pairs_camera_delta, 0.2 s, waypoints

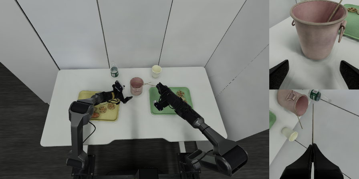R 135 -18 890, -39 -50 77, -53 -56 -63, 1. L -56 19 1132, 70 -14 70, 54 74 -39, 98. Camera 1034, 2 -50 -86

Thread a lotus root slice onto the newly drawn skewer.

R: position x=-4 y=-1 z=+16 rotation rx=-3.6 ry=-10.3 rz=+7.4 grip=-1 | L: position x=-8 y=+9 z=-6 rotation rx=+0.4 ry=-12.2 rz=-3.4 grip=+1
